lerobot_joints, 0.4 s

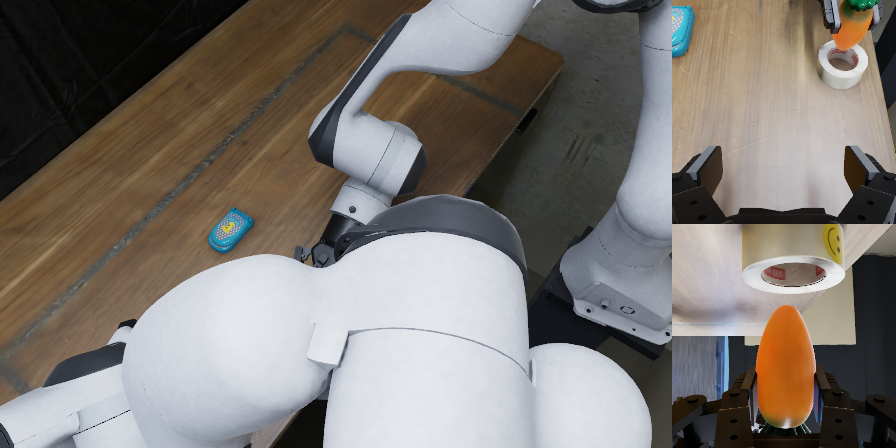R joints -12 31 38 -137 92 131 -27, 365 136 99, -12 93 -34, -99 -13 1, 32. L joints 13 10 11 -136 -44 118 100, 437 312 137, 0 -64 -76, -100 -1 0, 76. Camera 110 414 986, 31 -42 -86, -81 -59 0
{"right_j1.pos": -12.2, "right_j2.pos": 31.1, "right_j3.pos": 38.1, "right_j4.pos": -136.9, "right_j5.pos": 92.2, "right_j6.pos": 131.3, "right_j7.pos": -27.1, "right_grip.pos": 38, "left_j1.pos": 12.9, "left_j2.pos": 9.9, "left_j3.pos": 10.7, "left_j4.pos": -135.6, "left_j5.pos": -44.1, "left_j6.pos": 118.0, "left_j7.pos": 99.5, "left_grip.pos": 90}

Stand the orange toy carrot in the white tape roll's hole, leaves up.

{"right_j1.pos": -13.1, "right_j2.pos": 30.8, "right_j3.pos": 38.8, "right_j4.pos": -138.1, "right_j5.pos": 93.2, "right_j6.pos": 131.2, "right_j7.pos": -28.7, "right_grip.pos": 0, "left_j1.pos": 12.9, "left_j2.pos": 9.9, "left_j3.pos": 10.7, "left_j4.pos": -135.6, "left_j5.pos": -44.1, "left_j6.pos": 118.0, "left_j7.pos": 99.5, "left_grip.pos": 90}
